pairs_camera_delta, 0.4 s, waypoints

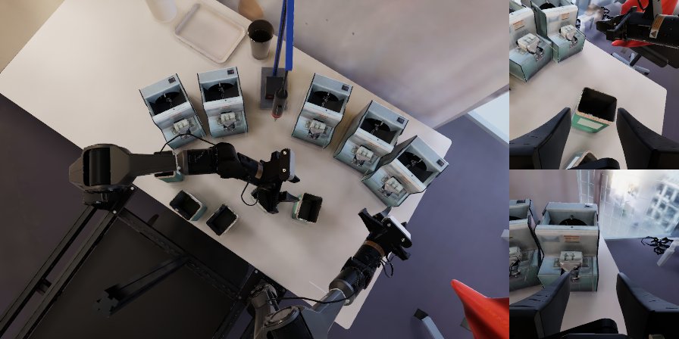R 393 136 808, 67 -50 54, 67 73 -15, 50. L 105 54 770, 77 34 55, -9 90 -43, 50. Camera 989, 1 -17 -98

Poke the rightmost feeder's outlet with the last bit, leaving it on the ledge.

done
